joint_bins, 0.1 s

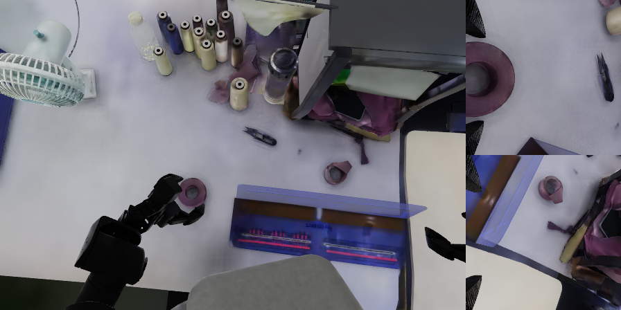R joints 28 -26 -45 -145 31 70 97, 267 -443 191, 50 23 -83, 41 -91 0, 92. L joints 29 26 -4 -138 -8 54 -38, 313 159 18, 46 -48 -75, -71 -71 1, 92. Camera 182 38 980, 25 2 -97, 8 -100 0

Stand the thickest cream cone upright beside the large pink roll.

128 128 128 128 128 128 128 255 121 130 127 120 128 143 124 255
